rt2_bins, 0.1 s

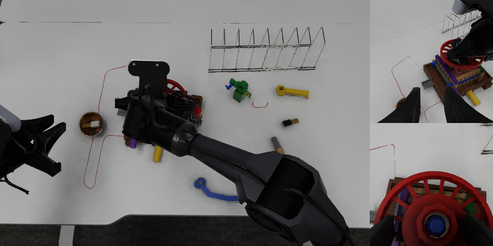R 380 63 137, 60 -3 -80, -3 -100 1, 69. L 260 245 250, 74 -49 -46, -55 -83 1, 23. Camera -7 -10 853, 42 1 -91, 2 -100 -1

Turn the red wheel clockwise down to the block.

0 128 128 128 128 128 142 78 128 128 128 128 128 128 197
